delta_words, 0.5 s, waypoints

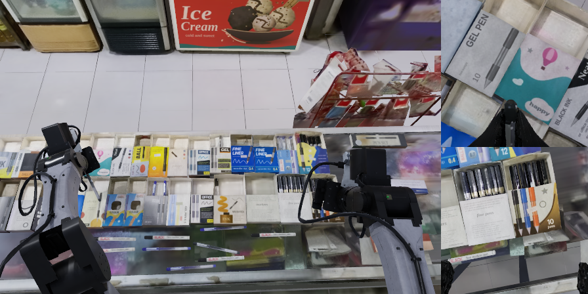R 293 723 251, 4 93 35, 98 3 -19, 93. L -394 824 388, -25 87 42, 87 1 49, 8. Camera 934, 1 88 48, 100 -1 0

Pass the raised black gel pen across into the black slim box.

R right 18 up 14 near 9 tipaway 7 ccw 13 tipright 1 open 1 L left 71 up 38 away 29 tipaway 13 cw 17 tipleft 4 close 8
